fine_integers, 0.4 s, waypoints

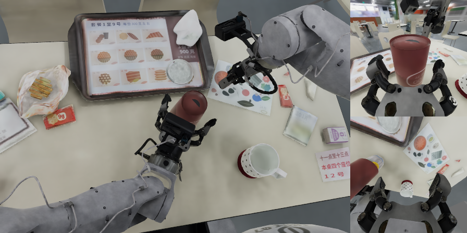R 475 -124 174, 9 4 -100, 41 -91 0, 120. L 404 13 161, 87 -50 5, -50 -87 0, 120. Camera 181 200 838, 27 -20 -94, -10 -98 18
47485,-12376,17413,-30527,-6506,-1506,11980,40403,1279,16066,18693,-4955,19714,11991

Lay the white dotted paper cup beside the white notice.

43790,-15841,17613,-31071,-5745,606,12018,39949,1648,16090,18676,-4964,19725,12020
